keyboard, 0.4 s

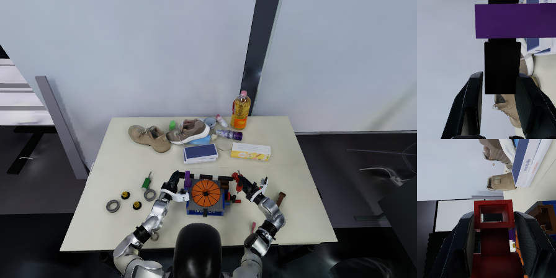R 162 828 484, -62 2 78, -1 100 -3, 33. L -110 827 503, 33 1 94, 0 100 -1, 26. Camera 987, 2 75 66, 100 -3 0

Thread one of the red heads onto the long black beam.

R> f1 x33 L> x26
